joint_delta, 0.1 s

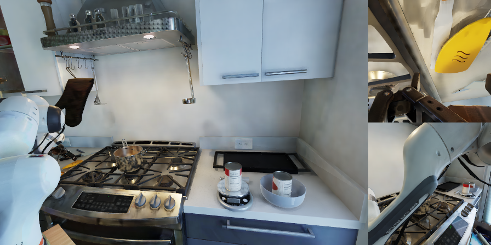R joints 60 58 11 -68 -59 139 94, 382 756 78, 55 19 -81, -22 97 8, 87. Camera -2 -563 566, 75 61 -25, 61 -79 -7

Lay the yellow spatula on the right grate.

R510583499612505489475501
